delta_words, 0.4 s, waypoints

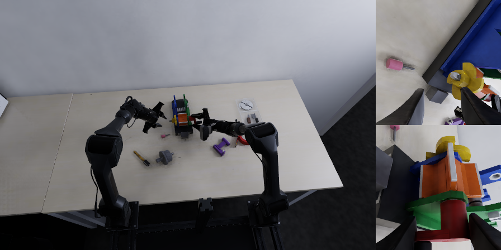R 26 933 624, -82 33 46, -8 -87 49, 51. L -139 886 592, 47 84 26, 51 -50 69, 37. Camera 1005, -1 84 54, 100 1 0

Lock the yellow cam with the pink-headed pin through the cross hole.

R right 0 close 41 L left 15 down 12 near 12 tipaway 19 cw 38 tipleft 12 open 1
